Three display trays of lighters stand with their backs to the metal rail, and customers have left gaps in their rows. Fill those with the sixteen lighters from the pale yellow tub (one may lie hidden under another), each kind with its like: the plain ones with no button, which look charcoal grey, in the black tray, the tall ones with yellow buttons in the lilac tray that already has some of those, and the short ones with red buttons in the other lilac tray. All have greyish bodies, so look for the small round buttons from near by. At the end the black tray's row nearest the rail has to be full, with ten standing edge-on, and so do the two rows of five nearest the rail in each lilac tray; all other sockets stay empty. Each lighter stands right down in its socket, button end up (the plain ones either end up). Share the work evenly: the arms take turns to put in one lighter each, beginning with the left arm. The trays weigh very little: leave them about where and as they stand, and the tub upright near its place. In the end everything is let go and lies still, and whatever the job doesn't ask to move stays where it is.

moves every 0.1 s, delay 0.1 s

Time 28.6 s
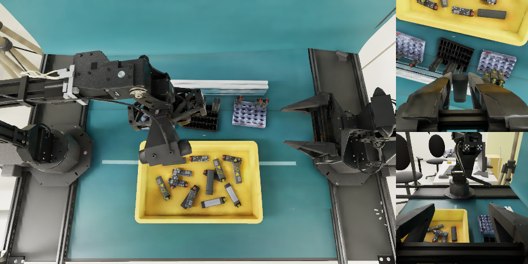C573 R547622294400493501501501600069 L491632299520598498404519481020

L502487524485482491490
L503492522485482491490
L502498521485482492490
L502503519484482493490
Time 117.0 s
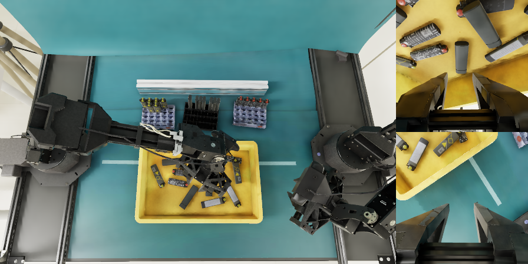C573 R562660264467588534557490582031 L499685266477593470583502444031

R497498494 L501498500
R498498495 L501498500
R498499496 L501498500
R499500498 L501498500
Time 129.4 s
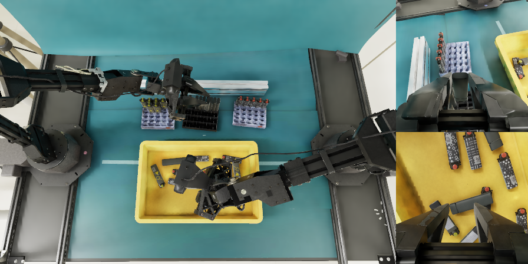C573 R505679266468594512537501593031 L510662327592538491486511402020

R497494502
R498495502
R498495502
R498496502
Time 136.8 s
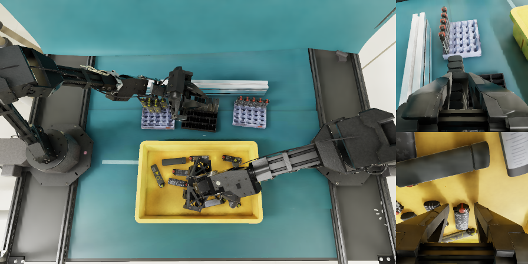C573 R493700269467594508478500403031 L510679333592539492487512402020

R501502499 L504498506495500500490
R502502499 L504498507495500500490
R502502499 L503497508495500500490
R502502499 L503497506497500499490
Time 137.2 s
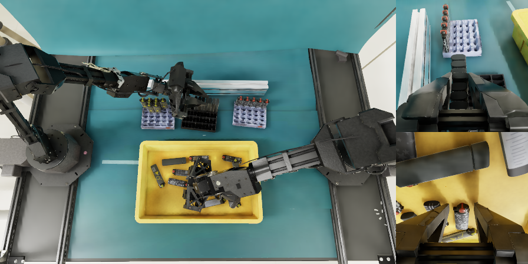C573 R493700269467594508478500403031 L510680334591540490487505401020

R502502499 L503496504
R502502499 L503496504
R502502499 L503496502
R502502499 L503496502
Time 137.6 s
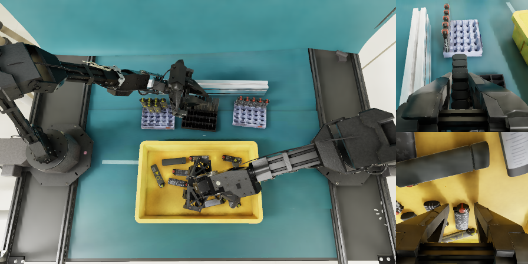C573 R493700269467594508478500403031 L510680335591540489486503401020

R502502499 L503496502
R502502499 L502496502
R502502499 L501498501
R502502499
R502502499
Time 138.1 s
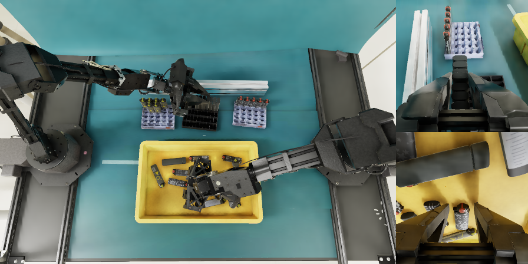C573 R493700269467594508478500403031 L510679335591539489487503401020

R502502499
R502502499
R502502499
R502502499500500499476
R502502499500500499476
R502502501500500499487
R502502502500500499489
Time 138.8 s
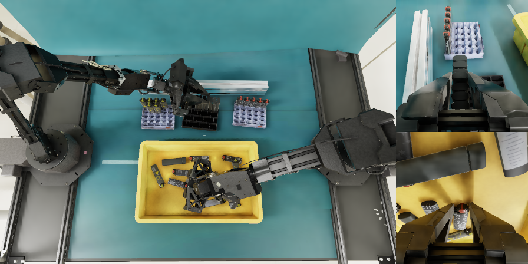C573 R493700268466594508478500402019 L511679335591539489487503401020

R502502502500500499489
R502502502500500499489
R501502501
R501502501
R502494501
R502486501
R503477503504504498490
R503468504507507499490
R505458505509509500490
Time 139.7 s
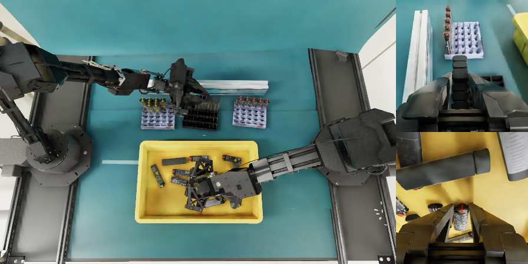C573 R496699270472595512475505403019 L511679335591539489487503401020

R506450503510509502490
R511448506510509503490
R516449509511509502490
R510461506501527510490
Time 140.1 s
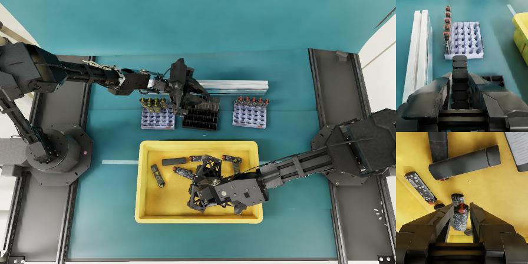C573 R501689273478594528463518409019 L511679335591539489487503401020

R504475501492545517490
R498482498487554522490
R497484496487555523490
R497485496486555524490
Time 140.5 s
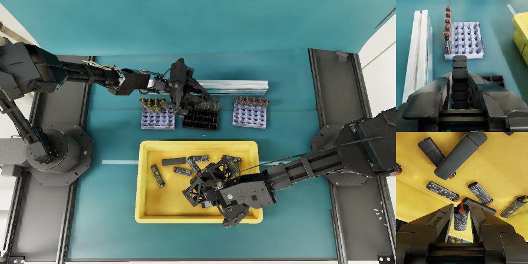C573 R504685275480592533417501445019 L511679335591539489487503401020

R496484495486555524490
R496485495486555523490
R496484495486555524490
R495484495486555524490
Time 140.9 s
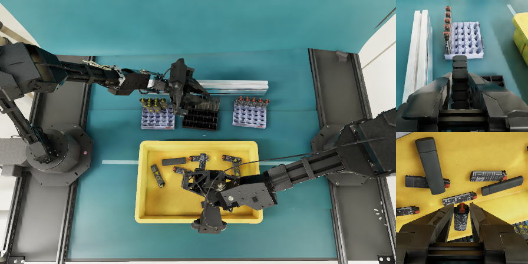C573 R505685275480592533405474518019 L511679335591539489487503401020

R494485495486555524490
R493485495485556524490
R492485494485556525490
R492486494485556524490
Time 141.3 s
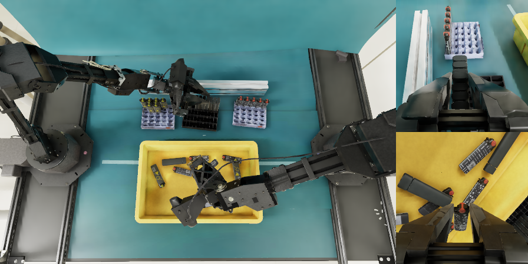C573 R505685275480592532462462584019 L511679335591539489487503401020

R492486495486556524490
R492486495486556524490
R491487495486556524490
R492488496486556524490
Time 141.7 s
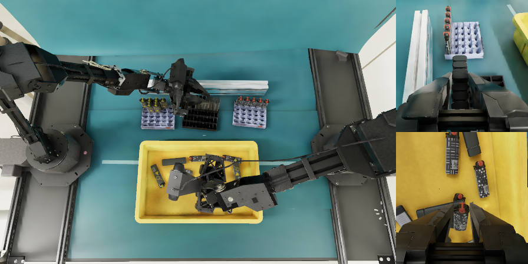C573 R505684274479592532540478589019 L511679335591539489487503401020

R492489497486556524490
R492489497486556524490
R492489497486556524490
R508477508496539516490
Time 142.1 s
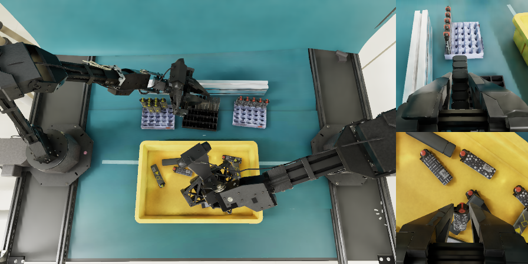C573 R505684274478592533592508538019 L511679335591539489487503401020

R525466519506523506490
R533462522511513501490
R532463521511509501490
R530467517509507501490
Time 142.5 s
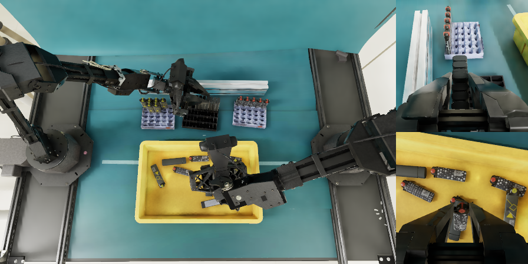C573 R515678282487588545599507515019 L511679335591539489487503401020

R531471518509507501490
R531473519509507501490
R531474519509507501490
R532477520509507501490
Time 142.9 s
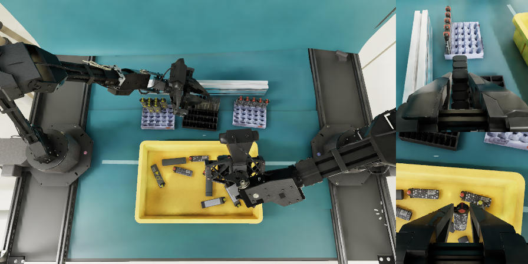C573 R527672289494583555600503505019 L511679335591539489487503401020

R532478521510508501490
R532480520510508501490
R532483521511509500490
R530485521511509499490
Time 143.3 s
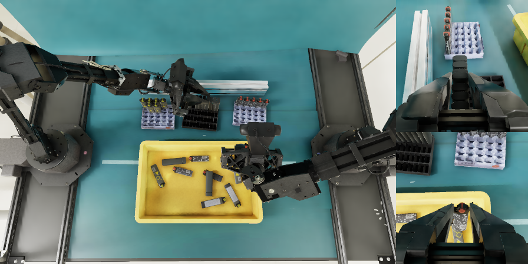C573 R537668295502577564600502495019 L511679335591539489487503401020

R526487519510508499490
R517489513507505500490
R512493512504502502490
R510496512502500502490
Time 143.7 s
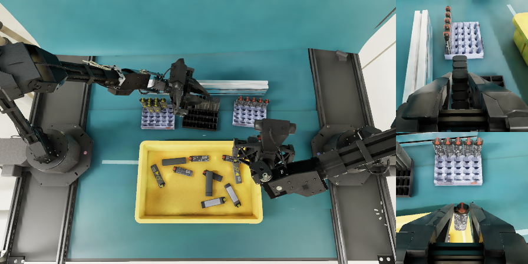C573 R547667301510570571599499487019 L511679335591539489487503401020

R509497512
R508497511501500503490
R506496510500500503490
R505496509
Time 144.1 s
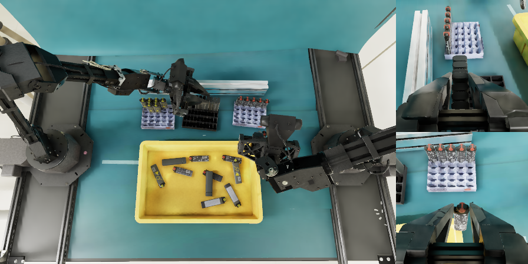C573 R550668304510570571599499487019 L511679335591539489487503401020

R504496508
R504496507
R503497507
R501496506
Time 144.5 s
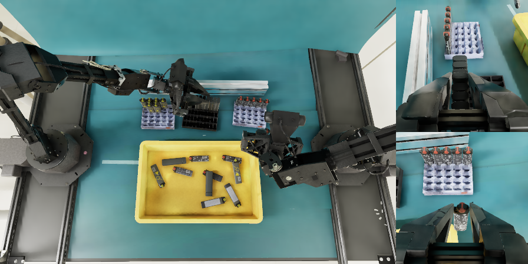C573 R552668306510570570599499486019 L511679335591539489487503401020

R500495504
R498494503
R498495502
R498494502
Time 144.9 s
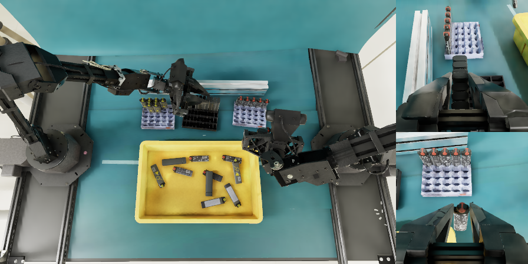C573 R553668307510570570599499486019 L511679335591539489487503401020

R498494502
R498496502
R499498501
hold
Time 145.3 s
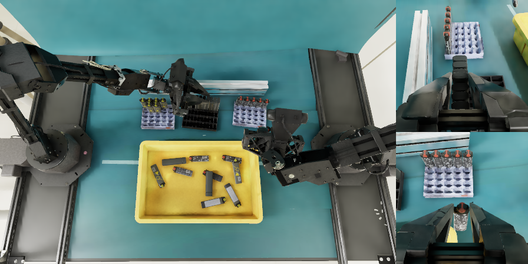C573 R552667307509570571599501487019 L511679335591539489487503401020

hold
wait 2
R503500509506499499490 L500500500500500500514
R507500517510498498490 L500500501500500500513
R510500523513498497490 L500499500500501500510
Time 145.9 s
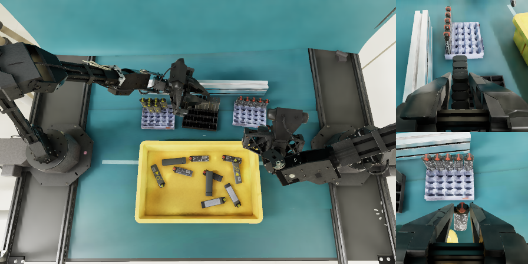C573 R553667309508567573599502488019 L510679335591539489487503401026

R511500523513498496490
R508501517509498497490
R507503514508499497490 L501499498500499501500
R506505513508500497490 L500498499501498502500
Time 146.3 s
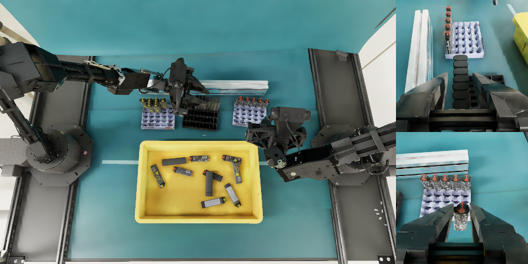C573 R555666316507557582600501490019 L510679336591539489487503401031

R506506513508500497490 L500498498502498502500
R506506511507500497490 L500499496
R505505509506500497490 L500502494501499502500
R504505508505500497490 L499502494
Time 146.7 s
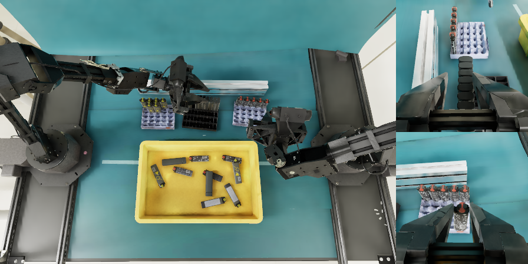C573 R557667320507550586600502491019 L510677337591541493490505401031

R505505509505501497490 L499502493501499502500
R505505509505501497490 L499503493
R504505506504500497490 L499504494501500502500
R503504503503500498490 L498504496
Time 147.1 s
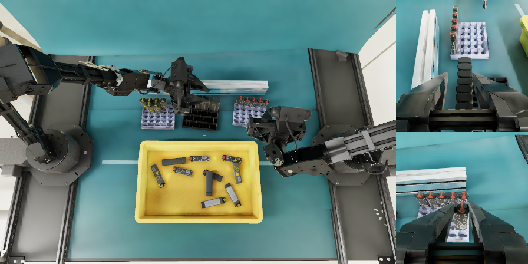C573 R558668323508546589600501491019 L511677337591541495492505400031

R502504501 L498503496
R502503501 L499502497
R503503500 L500502497
R502503500
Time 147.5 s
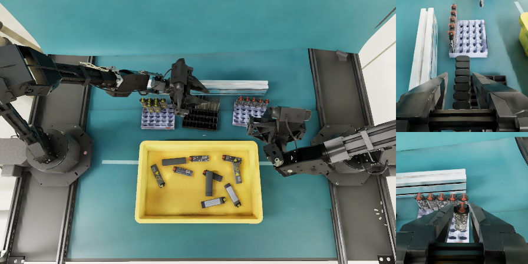C573 R558668323508545589600502491019 L510678336590542495491506401031

R502503500
hold
hold
hold
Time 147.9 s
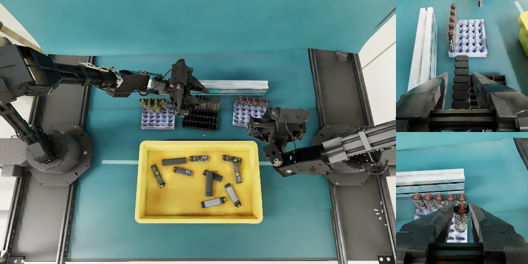C573 R558669323509544589600500490019 L510678336590543495491506401031

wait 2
R502504514507500499490 L497498496503495505500
R503507529514500498490 L493497492506490510500
R504507529513500497490 L494498489506492509500
R504508519507500498490 L490498482505492512500
R502509509 L484500477505490516500
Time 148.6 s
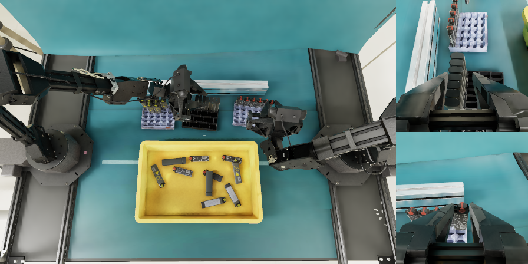C573 R559671331509532594600500490019 L508677332585553507500512401031

R500509504 L481500468506491517500
R500509503 L479502463505493517500
R501508502 L480503468504494514500
R501507501 L480504470504496514500
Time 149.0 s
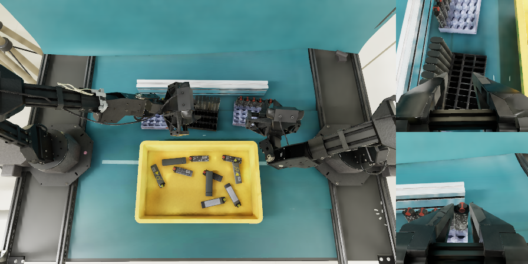C573 R559674332509531595600500491019 L502676320572567518506520402031

R501508501 L480504470504496514500
R501508501 L479505466505496515500
R501505501 L485504475504498510500
R501506501 L487504475503499510500
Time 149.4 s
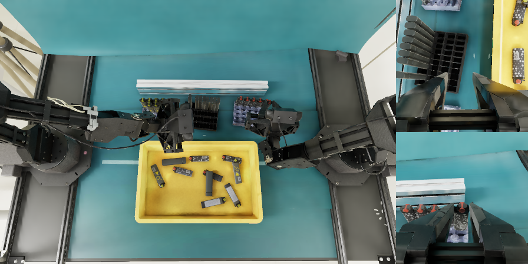C573 R559677332509531595600500491019 L496677310561576523505525403031

R501508501 L485503475503498512500
R501510501 L483503469503498514500
R501507501 L485501464503500515500
R501503501 L484501464503500517500
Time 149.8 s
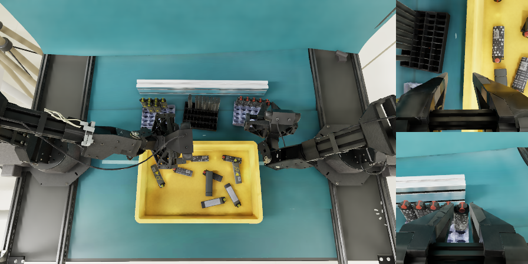C573 R559679332509531595600500491019 L489679298546585526502529404031

L487502471503499515500
L486506470503498517500
R502500501 L485508469503498520500
R502500501 L490506477502499515500
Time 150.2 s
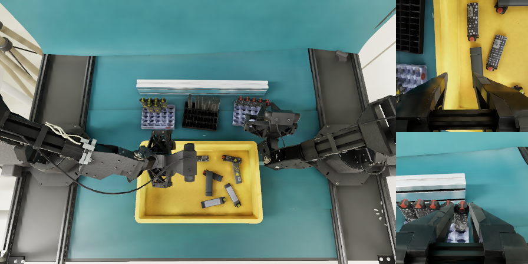C573 R559679332509531595600499491019 L483679286528592529497531405031

L491506477502499516500
L489507476502497519500
L492506483499476508500
L498504491496455493500
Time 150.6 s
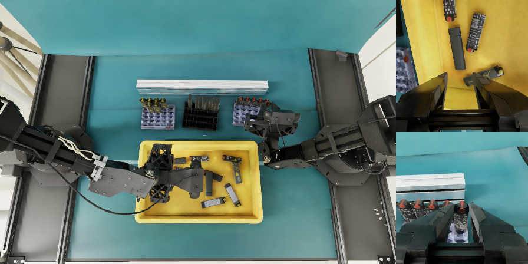C573 R559680332509531595600499491019 L479680279512595529498530405031

L502503500496442484500
L504503503496440483500
L504503503496440483500
L504503504496440482500
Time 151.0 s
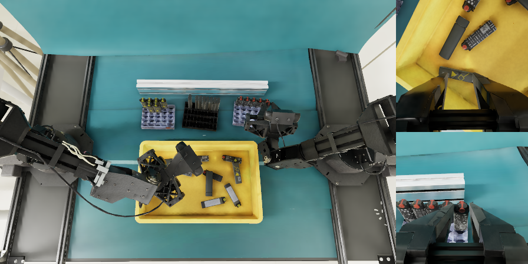C573 R559680332509531595600499491019 L478680276509595529572514432031

L503503505497440482500
L503503506497440483500
L503503506496440483500
L503503506496440483500
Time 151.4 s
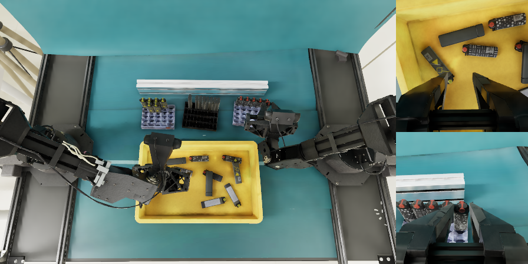C573 R559680332509531594600499491019 L478680276509595529599493492031

L503503507496439483500
L502503507497440483500
L502502507497440483500
L501502507496440483500
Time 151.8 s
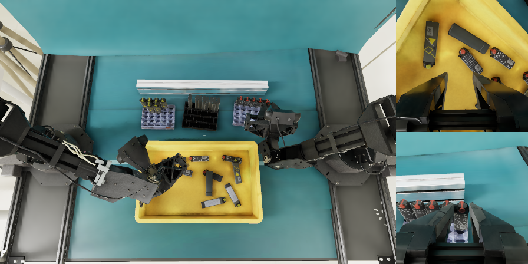C573 R559680332509532594600499491019 L479680275508595529564472571031

L501502507496440483500
L500502507496440483500
L500502507496440483500
L499502507496440483500
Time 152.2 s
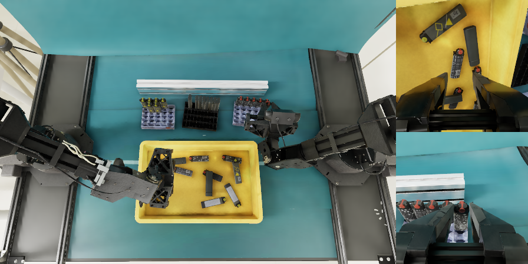C573 R559680332509532594600499491019 L480680275508595529499471596031

L499502506497440483500
L499502506497441483500
L499502505496441483500
L499503505496441483500
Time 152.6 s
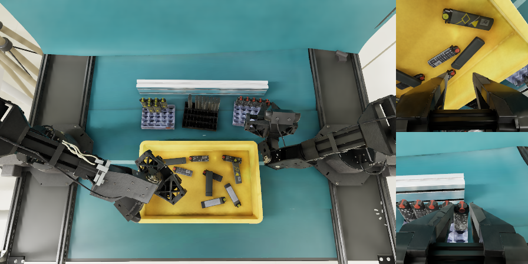C573 R559680332509532594600499491019 L480680276508595529426486566031

L499502504496440483500
L499502504496440483500
L500502503496441482500
L501502502496441482500
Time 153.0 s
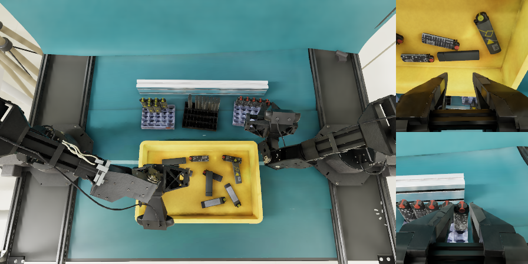C573 R559679332509532594600499491019 L480680277508595529402513485031

L497504496499462495500
L493504489501483507500
L492506484501495514500
L493506484501496516500
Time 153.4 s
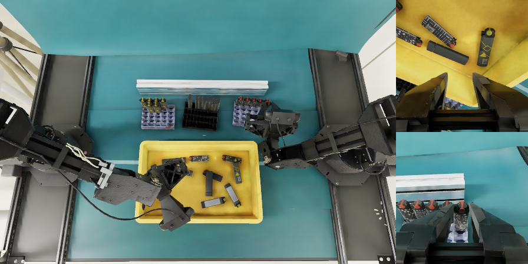C573 R559679332509532594600499491019 L478680275500596529412514454031

L497505490501498511500
L498506492502500506500
L498507492502502503500
L497507492502502503500
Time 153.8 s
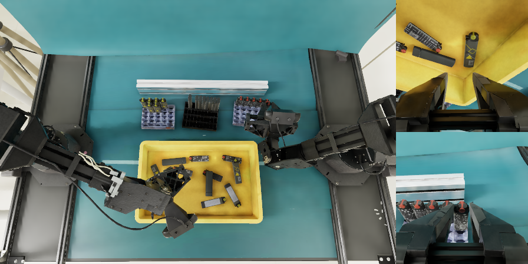C573 R559679332509532594600499491019 L476682271489595529412504452031

L498506493502502503500
L499506494502501503500
L499506494501502503500
L498506493501502503500
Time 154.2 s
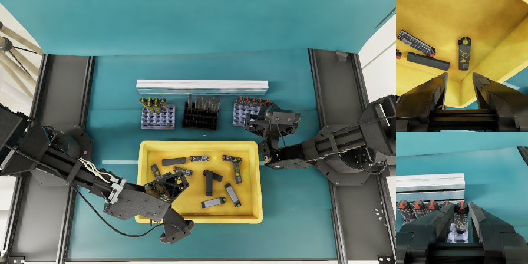C573 R559679332509532594600499491019 L474683268487595530411502455031

L499505495
L501504498
L502503500
L502503501
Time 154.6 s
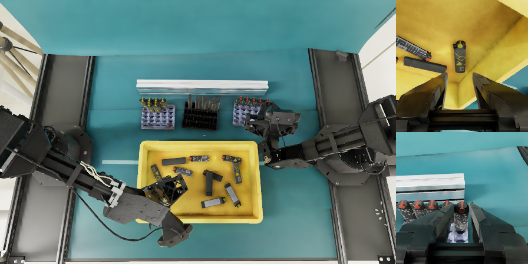C573 R559679332509532594600499491019 L473684267486594530410501456031

L502503501
L502503501
L502502501
L502501500
hold
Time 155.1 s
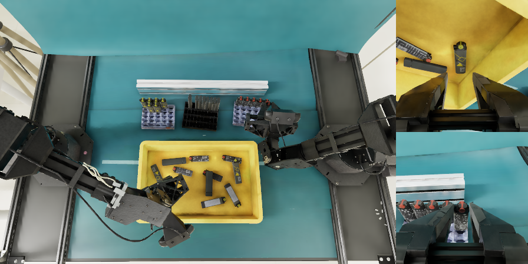C573 R559679332509532594600499491019 L474684267486594531410500456031

hold
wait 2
R499502500 L499509501
R500504500 L498517502499499501500
R500508500 L497524502
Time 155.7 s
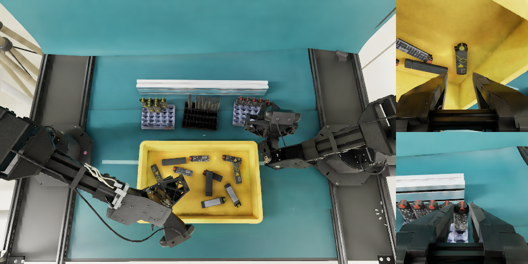C573 R559680332509532594600500491019 L474685266486594531410501457031

R500510500 L497526503
R500511500 L497524503
R500508500 L497516503
R500506500 L497513504
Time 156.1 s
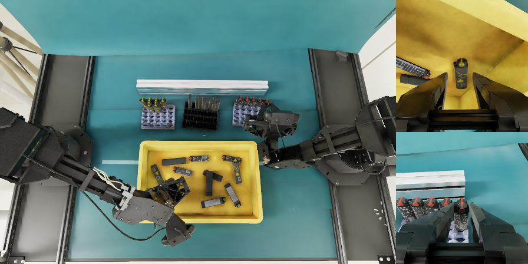C573 R559681332509532594600500491019 L474693266485594530410500457031

R500505500 L496513504
R500504500 L496513504
R500504500 L496512504
R500504500 L496511504
